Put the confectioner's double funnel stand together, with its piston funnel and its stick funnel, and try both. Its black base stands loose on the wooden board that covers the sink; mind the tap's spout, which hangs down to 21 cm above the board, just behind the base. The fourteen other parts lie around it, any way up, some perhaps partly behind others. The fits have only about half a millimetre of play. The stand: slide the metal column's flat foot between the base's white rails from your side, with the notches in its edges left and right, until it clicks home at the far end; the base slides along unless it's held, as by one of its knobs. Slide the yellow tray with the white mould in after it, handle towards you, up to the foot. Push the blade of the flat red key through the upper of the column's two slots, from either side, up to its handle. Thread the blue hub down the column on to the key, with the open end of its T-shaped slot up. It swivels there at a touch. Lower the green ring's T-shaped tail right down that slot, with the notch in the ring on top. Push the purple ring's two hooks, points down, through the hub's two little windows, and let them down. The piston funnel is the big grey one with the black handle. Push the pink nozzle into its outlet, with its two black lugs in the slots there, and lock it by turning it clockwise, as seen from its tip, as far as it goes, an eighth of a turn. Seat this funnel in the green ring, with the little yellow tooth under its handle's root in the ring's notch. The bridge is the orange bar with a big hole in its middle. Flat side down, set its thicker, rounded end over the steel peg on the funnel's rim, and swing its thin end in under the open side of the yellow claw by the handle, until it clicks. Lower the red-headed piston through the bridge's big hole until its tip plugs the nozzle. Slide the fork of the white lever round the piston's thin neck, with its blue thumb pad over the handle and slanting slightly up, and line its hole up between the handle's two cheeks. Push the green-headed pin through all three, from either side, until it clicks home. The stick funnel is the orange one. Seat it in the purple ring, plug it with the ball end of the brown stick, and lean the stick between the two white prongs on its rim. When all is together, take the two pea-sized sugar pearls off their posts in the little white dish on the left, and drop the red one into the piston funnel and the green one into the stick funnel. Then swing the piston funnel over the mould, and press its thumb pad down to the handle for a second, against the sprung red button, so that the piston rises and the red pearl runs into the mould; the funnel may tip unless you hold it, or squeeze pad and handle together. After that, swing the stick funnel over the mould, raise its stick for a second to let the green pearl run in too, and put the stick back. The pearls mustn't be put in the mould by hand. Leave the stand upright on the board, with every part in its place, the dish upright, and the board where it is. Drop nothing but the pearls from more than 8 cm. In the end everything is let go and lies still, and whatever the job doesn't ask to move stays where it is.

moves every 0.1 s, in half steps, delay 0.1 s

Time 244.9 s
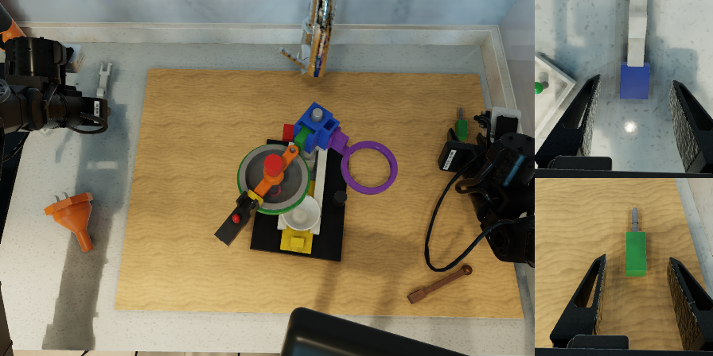C569 R588671337512551585599502485043 L419675348505587549600499492047

R501512512 L504506501
R501512512 L504502501
R500510506500500500463 L504502501498500501461
R498506501500500500463 L502502501498500501461
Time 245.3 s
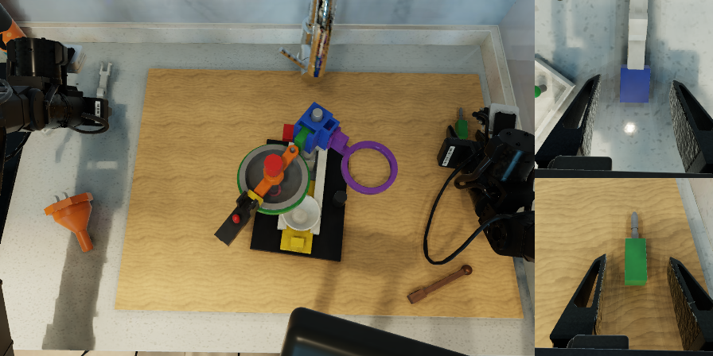C569 R588672339512551585599502485029 L420675349505587549600499492034

R499504498500498500477 L504502501500500500475
R498504499500498500491 L502504499500500500489
R500504500500500500491 L502502499500500500489
R500504500500500500491 L499502498500500500489
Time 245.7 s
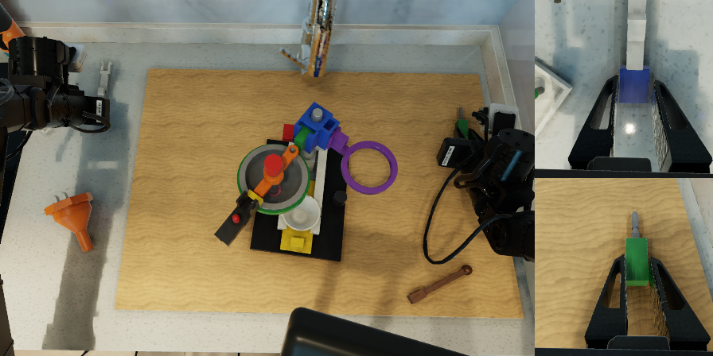C569 R588672339511550586599502486016 L420675349505587550600499492021

R500504500
hold
hold
hold
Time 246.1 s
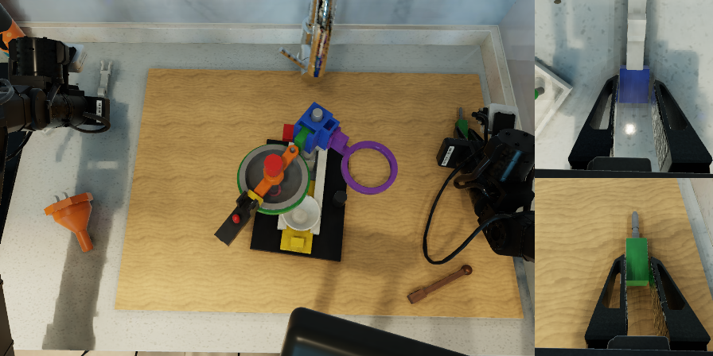C569 R588672339511550586599502486016 L420675349505587549600499492021

R498480499 L498480499
R494456500 L495460497
R487424491501496504490 L508438477498504501490
R481402484502492506490 L521418463501508502490
R468394465499484511490 L533410439501510502490
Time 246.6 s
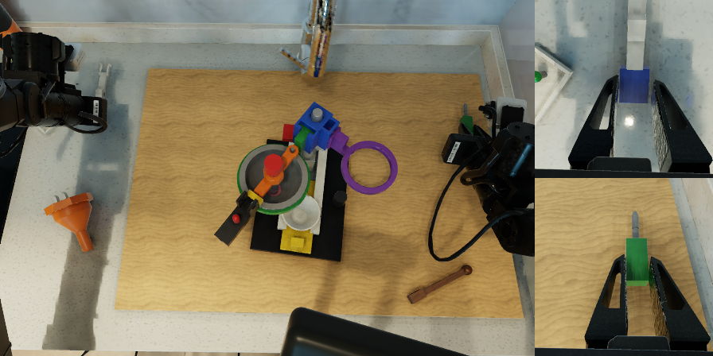C569 R586659337507551586599505490015 L422667342506589546599499489021

R457400448494480514490 L539414423499512504490
R448412431492476517490 L547418413497514503490
R442418425493472521490 L551418414497514503490
R436430418489470522490 L553420415499516502490
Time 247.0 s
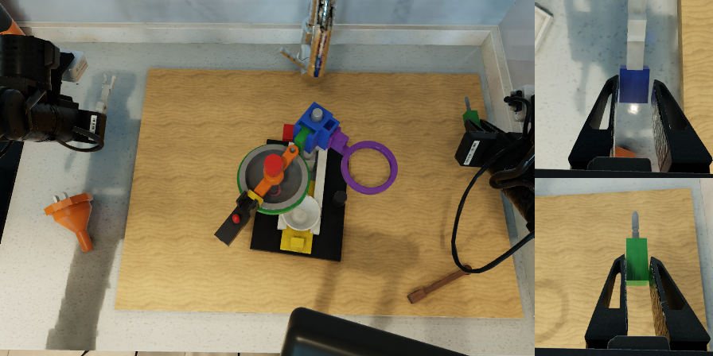C569 R577644326488554583599515505015 L429656327507591540598500482021

R436438416489470522490 L556424416499516502490
R429444414490468524490 L558424418499516502490
R428452412490468524490 L563424421499516502490
R424462411489468522490 L566424424499516502490
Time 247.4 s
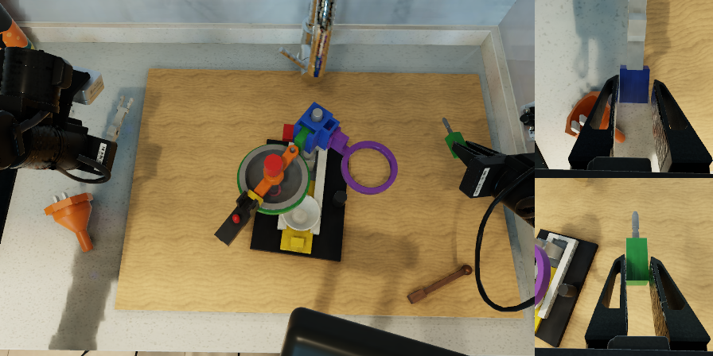C569 R561632307458556572590534527015 L442643308508594534596503471021

R421468409490466524490 L568428423496518501490
R416474411488464524490 L572428429496520499490
R414480412488466524490 L574430430496520499490
R409486417488466524490 L582434434494520502490
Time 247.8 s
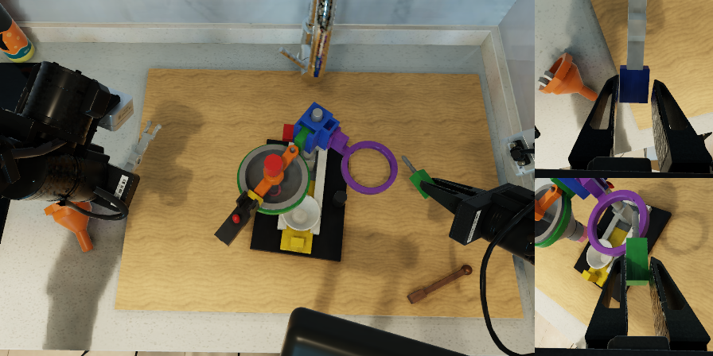C569 R547628293436552557577549542015 L453632295509596528592503461021

R408490419490464524490 L586438435492522502490
R399502428490464524490 L594444441492526500490
R395510435488466524490 L599450444490526501490
R398512459491472519490 L598462455488524503490
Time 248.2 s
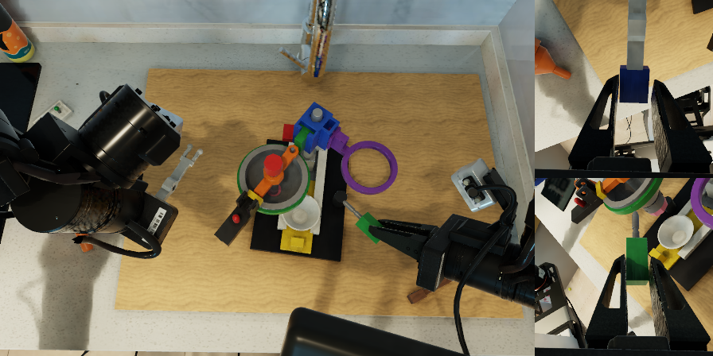C569 R528626279417542536555564554015 L469621283510597522586502450021

R404514481494478514490 L594472464488522503490
R423506500496488509490 L575498479492516502490
R444500515499494504490 L557516489496514501490
R467496517 L528514496499506502490
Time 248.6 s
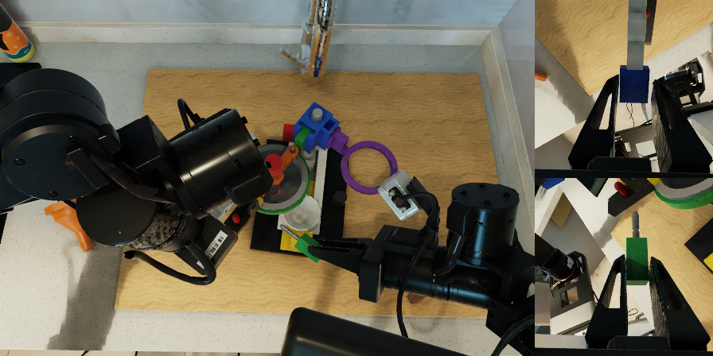C569 R512630278411538525545569556015 L484619277510598515580501439021

R482494511 L512504499
R488496508 L504498501
R488496508 L501496502
R491498505 L501496502
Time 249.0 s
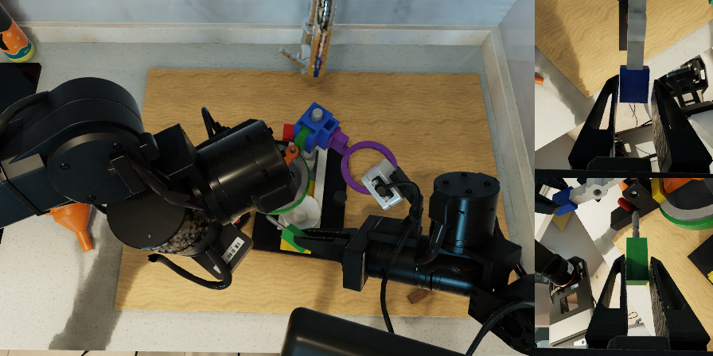C569 R510629279411538525545569557015 L485620277510598514579501439021

R496496501 L501496502
R498496501
R498496499
R498496499
R498496499
hold
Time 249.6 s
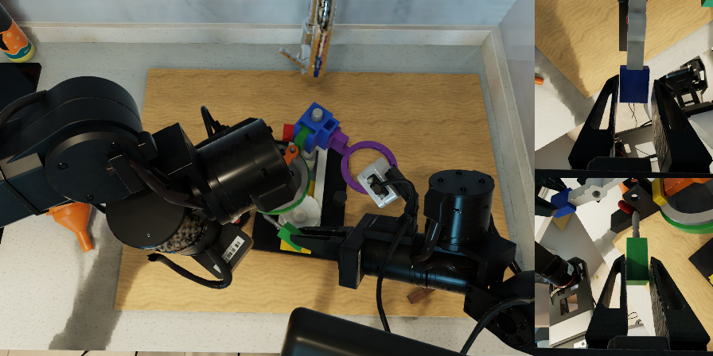C569 R509629279411538525545569557015 L485619277510598515579501439021

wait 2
L497500503502500499490
L495502505506500500490
L493504504504500499490
L494508500498500499490
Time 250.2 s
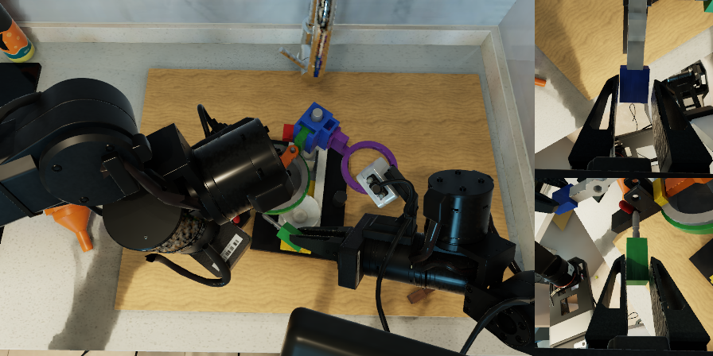C569 R509629279411538525545569557015 L485619278511598518580502439021

L496506499
L496504501
hold
hold
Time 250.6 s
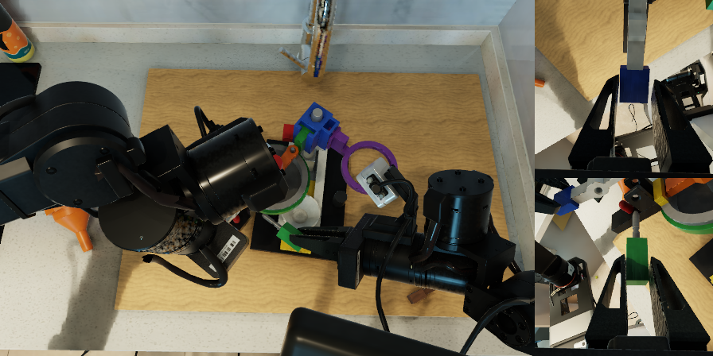C569 R509629279411538525545569557015 L484620278511598516580501440021

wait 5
L505502496
L509506494499500502490
L511506493
L505506496
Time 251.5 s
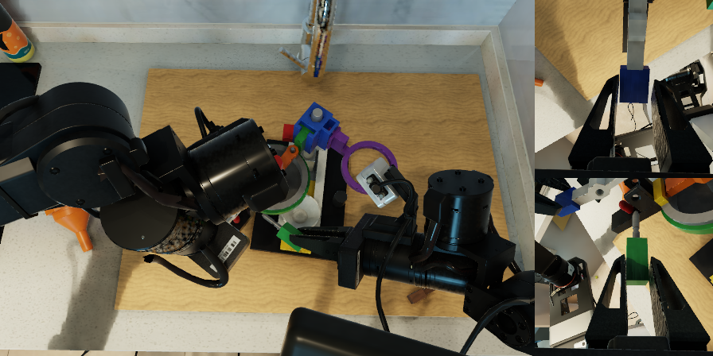C569 R509629279411538525545569557015 L485621277510598515580501440021

L499502504
L497506505
L499512502
L500510500
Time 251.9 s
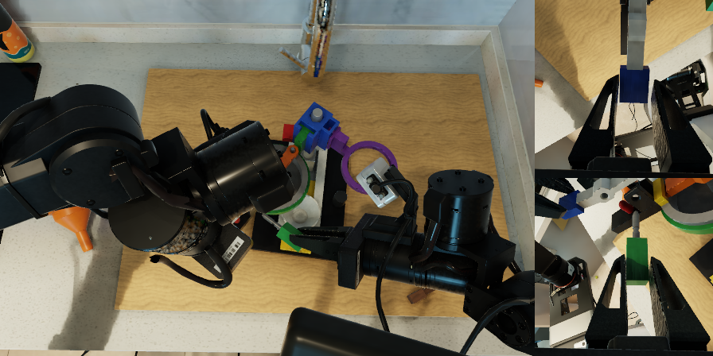C569 R509629279411538525545569557015 L485622278510598516580501439021

L498510501
L500512500
L500510500
L501506504504498499490
